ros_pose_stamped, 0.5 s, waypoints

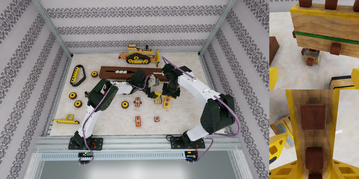R 264 -205 111, 1 1 -100, -31 -95 -1, 31. L 347 -162 65, -5 -95 -32, -100 6 -2, 92. Camera -102 2 848, 49 1 -87, -1 -100 -1
right_pose: {position: {x: 0.2641, y: -0.2050, z: 0.1113}, orientation: {x: -0.987, y: 0.158, z: -0.003, w: 0.004}}
right_gripper: {position: 0.0314}
left_pose: {position: {x: 0.3471, y: -0.1616, z: 0.0650}, orientation: {x: 0.552, y: -0.594, z: 0.407, w: 0.420}}
left_gripper: {position: 0.0920}

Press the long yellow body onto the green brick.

right_pose: {position: {x: 0.2587, y: -0.2071, z: 0.1049}, orientation: {x: -0.987, y: 0.161, z: 0.004, w: -0.002}}
right_gripper: {position: 0.0000}
left_pose: {position: {x: 0.3481, y: -0.1595, z: 0.0636}, orientation: {x: 0.556, y: -0.593, z: 0.403, w: 0.420}}
left_gripper: {position: 0.0925}
